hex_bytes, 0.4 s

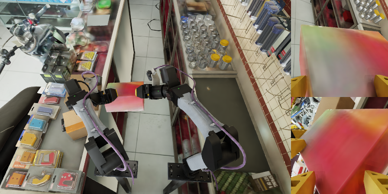R -9 690 478, -77 56 30, 63 65 42, 51. L -162 709 483, 54 53 66, 80 -56 -21, 73. Camera 926, 1 83 55, 100 -2 0

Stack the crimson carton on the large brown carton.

92969E9C38D481473B77096375871C7C98AA7CD3A4
